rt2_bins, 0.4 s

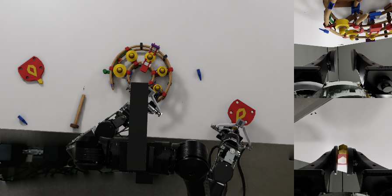R 140 -357 73, 56 -30 -77, 49 87 1, 16. L 263 -31 140, 71 -50 -50, 60 80 4, 31. Camera 10 -17 1560, 15 1 -99, 7 -100 0

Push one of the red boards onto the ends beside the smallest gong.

0 128 128 128 128 128 128 255 128 128 128 128 128 128 159
